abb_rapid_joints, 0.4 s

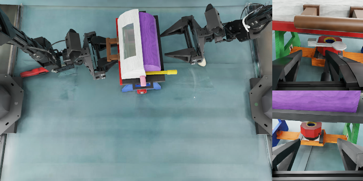R joints -53 26 46 -66 -76 15, 187 -96 86, -18 98 -10, 98 18 1, 61. L joints 29 30 53 16 -81 -4, 169 59 73, 24 -97 -5, -97 -24 2, 38. Camera -155 2 783, 26 0 -97, 1 -100 0
T_ROB_R: MoveAbsJ [-52.7,26.4,45.7,-66.2,-76.3,14.7], vmax, fine, tool0;
T_ROB_R: g_MoveTo 61.1;
T_ROB_L: MoveAbsJ [28.8,30.1,52.5,16.2,-81.1,-3.6], vmax, fine, tool0;
T_ROB_L: g_MoveTo 38.2;

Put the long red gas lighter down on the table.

T_ROB_R: g_MoveTo 60.5;
T_ROB_L: MoveAbsJ [30.8,28.5,57.8,17.9,-84.9,-2.3], vmax, fine, tool0;
T_ROB_L: g_MoveTo 40.0;
